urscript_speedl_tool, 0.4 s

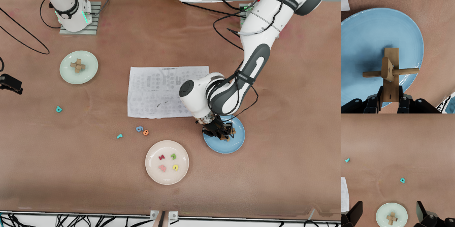R -516 639 286, -1 100 5, -100 -1 5, 88. L 241 983 214, 54 78 -31, 82 -57 -1, 28. Camera 1043, 0 95 31, 100 0 0

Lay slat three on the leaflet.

speedl(in_tool([-0.038, -0.106, 0.061, 0.42, -0.13, -0.17]), a=5) # right
rq_move(64) # right
speedl(in_tool([-0.009, 0.036, -0.066, 0.05, -0.02, -0.14]), a=5) # left
rq_move(255) # left
